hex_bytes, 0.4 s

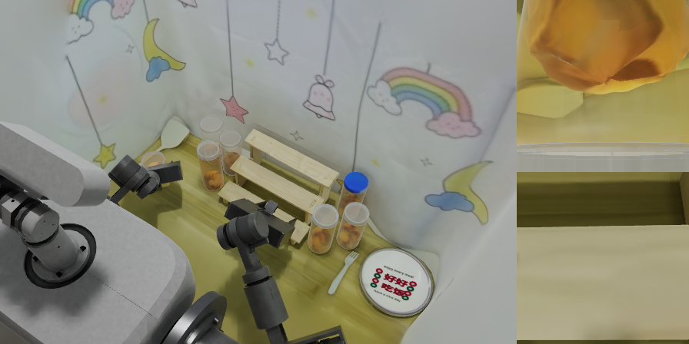R 44 1109 629, 39 71 59, 83 0 -56, 94. L -333 1127 806, -16 70 69, -97 1 -23, 94. Camera 1176, -1 82 57, 100 1 0

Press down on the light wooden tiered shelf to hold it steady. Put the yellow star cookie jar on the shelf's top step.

76B7F681080080080000080A8048418067F7811004
